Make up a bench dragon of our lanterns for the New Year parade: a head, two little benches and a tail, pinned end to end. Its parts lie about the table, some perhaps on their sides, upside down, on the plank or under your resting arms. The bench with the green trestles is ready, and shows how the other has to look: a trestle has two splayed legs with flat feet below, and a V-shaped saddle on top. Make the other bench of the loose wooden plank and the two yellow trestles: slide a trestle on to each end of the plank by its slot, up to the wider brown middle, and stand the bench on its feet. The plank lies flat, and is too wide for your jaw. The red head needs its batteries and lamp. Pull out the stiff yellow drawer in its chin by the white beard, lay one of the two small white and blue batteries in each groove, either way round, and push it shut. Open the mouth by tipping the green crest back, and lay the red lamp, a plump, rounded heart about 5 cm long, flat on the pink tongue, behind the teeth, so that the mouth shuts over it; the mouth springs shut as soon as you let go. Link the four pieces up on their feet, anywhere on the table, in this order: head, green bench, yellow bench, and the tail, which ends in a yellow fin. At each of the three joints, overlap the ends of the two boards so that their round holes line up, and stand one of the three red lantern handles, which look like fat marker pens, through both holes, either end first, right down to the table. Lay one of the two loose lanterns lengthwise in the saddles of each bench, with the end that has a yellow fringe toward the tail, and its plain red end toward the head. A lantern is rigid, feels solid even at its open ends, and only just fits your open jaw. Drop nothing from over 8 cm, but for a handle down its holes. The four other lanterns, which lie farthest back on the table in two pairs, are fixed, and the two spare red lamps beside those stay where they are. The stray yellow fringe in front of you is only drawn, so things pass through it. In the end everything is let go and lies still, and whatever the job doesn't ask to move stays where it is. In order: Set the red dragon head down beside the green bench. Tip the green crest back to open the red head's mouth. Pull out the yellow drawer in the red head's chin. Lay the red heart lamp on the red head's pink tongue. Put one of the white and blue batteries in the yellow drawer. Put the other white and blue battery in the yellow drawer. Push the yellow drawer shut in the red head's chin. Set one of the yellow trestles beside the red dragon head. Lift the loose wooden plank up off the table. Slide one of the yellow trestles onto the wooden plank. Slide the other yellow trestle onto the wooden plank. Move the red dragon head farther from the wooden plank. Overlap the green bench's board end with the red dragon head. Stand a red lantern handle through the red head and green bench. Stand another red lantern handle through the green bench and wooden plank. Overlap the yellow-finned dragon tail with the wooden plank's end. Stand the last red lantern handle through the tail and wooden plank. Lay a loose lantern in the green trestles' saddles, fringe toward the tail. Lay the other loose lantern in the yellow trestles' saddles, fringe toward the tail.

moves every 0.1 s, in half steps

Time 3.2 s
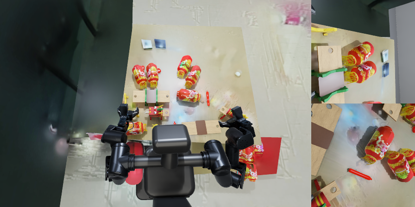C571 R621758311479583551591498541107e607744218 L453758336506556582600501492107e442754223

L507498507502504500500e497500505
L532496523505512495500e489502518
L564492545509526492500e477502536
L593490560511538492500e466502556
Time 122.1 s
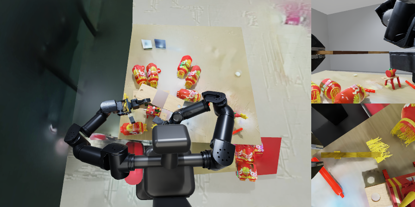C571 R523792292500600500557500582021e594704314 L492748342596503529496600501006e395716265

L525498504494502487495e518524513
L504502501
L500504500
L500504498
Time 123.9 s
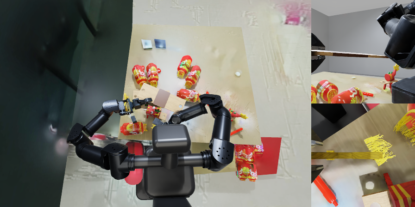C571 R523805292500600500556500583032e592710313 L493749343596502529498600499009e397719266

R504534497 L502494498
R504526497 L502494498500500498491
R504520499 L502494498500500498490
R504520501 L500496500500500498489
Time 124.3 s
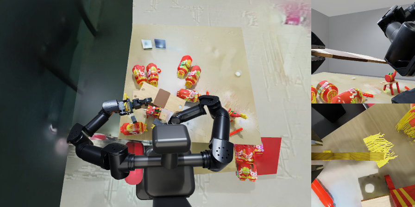C571 R523809291499600500556500583032e590713312 L493749343596501529499600499013e396719266

R504514499 L502498500500500498488
R506508499
R506504499500500498468
R504504501500500500468
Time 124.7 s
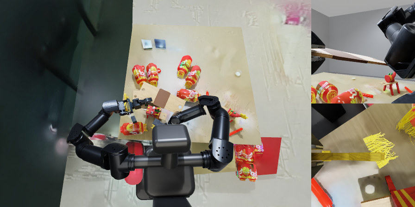C571 R523810291500600500556500583020e590713312 L493749343596501529499600499013e396719266

R504504501500500500480
R506504501500502498488
R506502501500502498488
R504502501500500498488
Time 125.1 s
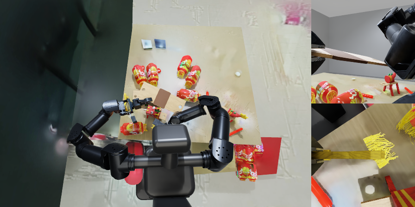C571 R523810291499600500556500583012e591712312 L494748343596500529500600499014e397719266

R511470502500494498490
R514436502500486500490
R520416509502474502490
R522410513503464504490 L498508498501500504488
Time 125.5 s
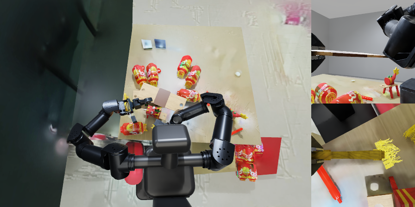C571 R528799290501600498545501589012e594705314 L494747343596499529502600499007e397719266

R524410512503462504490 L498506500501500504492
R527412514505462503490 L496508501501500504495
R526412512503460504490 L494508503501498504495
R526412512503460504490 L495506505500498502495
